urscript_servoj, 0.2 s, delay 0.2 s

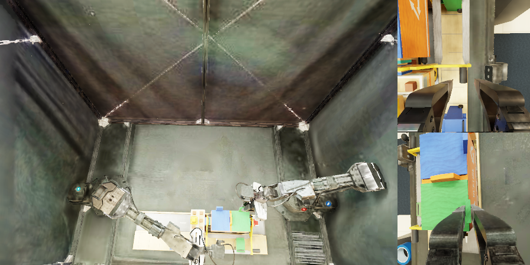R joints 8 -36 48 12 42 7, -73 -181 186, -21 56 -80, 97 0 -26, 6. L joints -29 25 -16 7 67 -31, -237 -4 134, -1 -27 -96, -100 1 1, 33. Camera -224 7 1240, 44 1 -90, 3 -100 0
servoj([0.1382, -0.6327, 0.8332, 0.2017, 0.7247, 0.1219]) # right
rq_move(228) # right
servoj([-0.5134, 0.4391, -0.2866, 0.1277, 1.1615, -0.5461]) # left
rq_move(99) # left

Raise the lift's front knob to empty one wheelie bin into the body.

servoj([0.1541, -0.6697, 0.8557, 0.1968, 0.7254, 0.1342]) # right
rq_move(255) # right
servoj([-0.5139, 0.4282, -0.2819, 0.1285, 1.1567, -0.5481]) # left
rq_move(98) # left
